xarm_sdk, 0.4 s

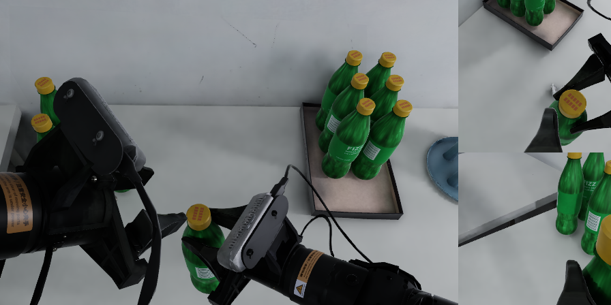R 193 -4 266, 51 78 -35, 83 -55 -1, 38. L 173 40 386, 41 -61 -68, -83 -56 0, 54. Camera 2 -8 721, 56 -6 -83, -4 -100 5
right.set_servo_cartesian([192.8, -3.9, 266.1, -179.1, -69.3, 55.7])
right.set_gripper_position(316)
left.set_servo_cartesian([173.4, 39.8, 386.4, -179.7, -47.1, -56.3])
left.set_gripper_position(446)

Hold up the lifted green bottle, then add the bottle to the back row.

right.set_servo_cartesian([197.5, -0.2, 307.8, -179.6, -77.4, 55.6])
right.set_gripper_position(0)
left.set_servo_cartesian([173.2, 38.2, 387.2, -180.0, -47.0, -56.1])
left.set_gripper_position(436)
